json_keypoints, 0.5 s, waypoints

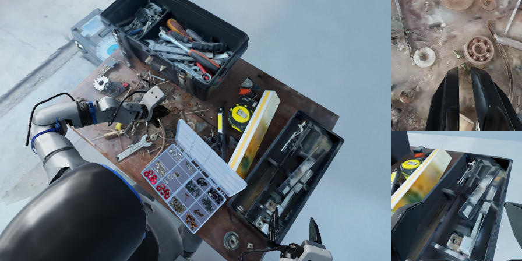R 228 -277 142, 89 36 -27, 36 -93 -4, 82. L 296 195 11, 64 -24 -73, -26 -96 9, 11. Camera 116 -68 680, 26 19 -95, 60 -80 0
{"right": {"points": [120.9, -320.2, 175.2, 209.8, -229.9, 144.4, 246.3, -324.8, 140.0]}, "left": {"points": [219.9, 224.5, 99.0, 292.2, 180.1, 12.7, 300.5, 210.3, 9.8]}}

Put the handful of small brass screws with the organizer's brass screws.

{"right": {"points": [120.9, -320.0, 175.2, 209.7, -229.7, 144.6, 246.4, -324.5, 140.2]}, "left": {"points": [220.3, 223.7, 98.1, 293.6, 183.7, 11.4, 298.8, 202.9, 9.2]}}
